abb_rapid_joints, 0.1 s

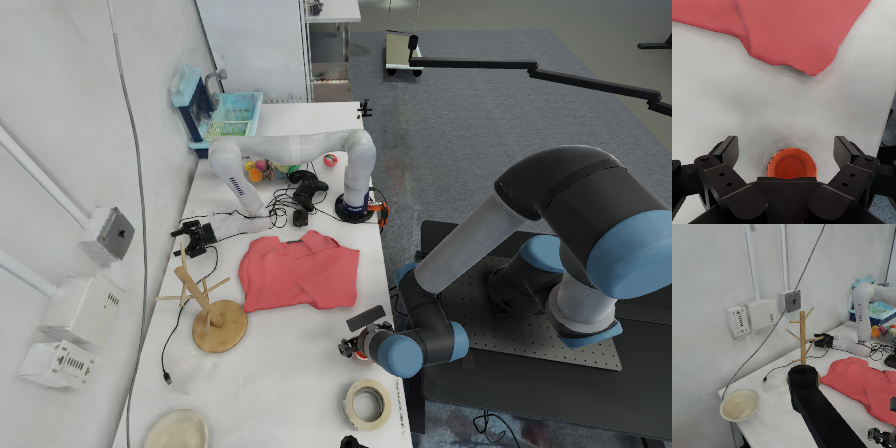R joints -169 -63 130 -164 -119 74, 463 107 97, 21 -45 -87, -91 -42 0, 85. Camera 538 414 1010, -2 -61 -80, -100 3 0
MoveAbsJ [-168.7,-63.3,129.8,-164.0,-119.0,74.4], vmax, fine, tool0;
g_MoveTo 84.8;

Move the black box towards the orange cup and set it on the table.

MoveAbsJ [-177.7,-58.2,121.0,-162.5,-118.8,70.5], vmax, fine, tool0;
g_MoveTo 84.7;
